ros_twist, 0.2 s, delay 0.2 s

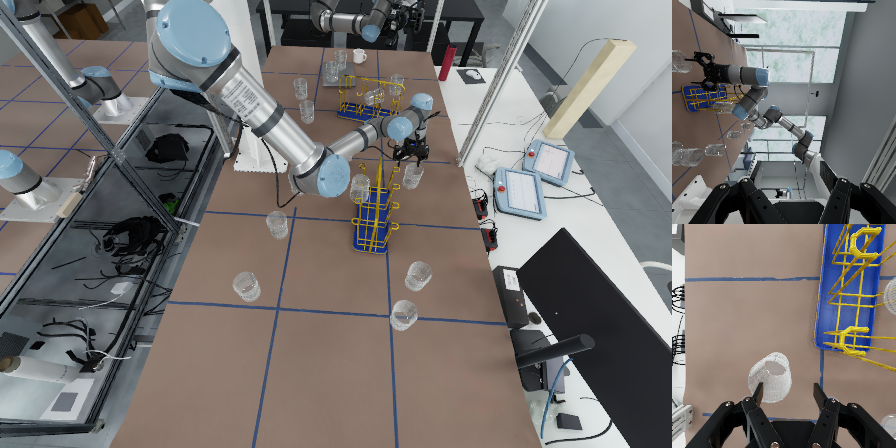R 691 -173 120, 6 -1 -100, -100 1 -6, 81. L 558 154 518, -35 -94 0, 0 0 100, 88. Camera 403 -1122 1004, -2 57 -82, 100 5 1

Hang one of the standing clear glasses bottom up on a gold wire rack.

right_twist: {linear: {x: -0.001, y: 0.000, z: -0.051}, angular: {x: 0.00, y: 0.00, z: 0.00}}
right_gripper: {position: 0.041}
left_twist: {linear: {x: 0.000, y: 0.000, z: 0.000}, angular: {x: 0.00, y: 0.00, z: 0.00}}
left_gripper: {position: 0.088}
